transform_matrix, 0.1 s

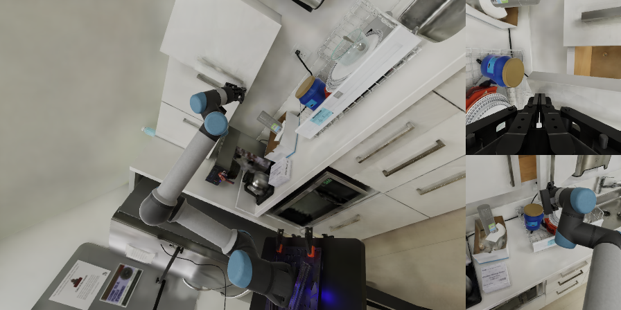R 714 -135 498, 84 18 -50, 49 10 86, 1. Camera -5 -777 551, 49 86 -16, 30 -34 -89
matrix: -0.206 0.495 0.844 0.714 0.979 0.100 0.180 -0.135 0.005 0.863 -0.505 0.498; gripper: 0.001

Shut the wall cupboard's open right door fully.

matrix: -0.190 0.488 0.852 0.733 0.982 0.092 0.167 -0.118 0.003 0.868 -0.497 0.499; gripper: 0.000
